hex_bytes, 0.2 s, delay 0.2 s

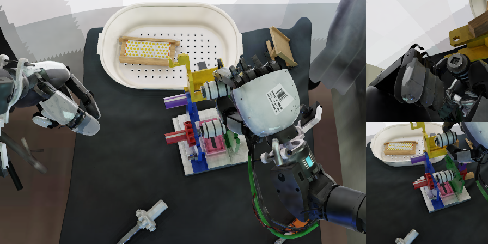R 52 652 320, -68 55 49, 18 77 -62, 29, tips 14 101 80, 16 46 85, 20 76 14, 36 76 4, 53 77 -6. L -167 656 261, 97 24 -2, -16 71 68, 32, tips 43 -99 62, 39 -41 65, 22 -65 6, 36 -66 -10, 51 -64 -22. Camera 843, -2 93 37, 100 2 0

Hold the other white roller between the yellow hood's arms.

7F58008228047F9810FFF800800800800800800800800800800800800800800800800800800800800800ADF800800800800800800800800800800800800800800800
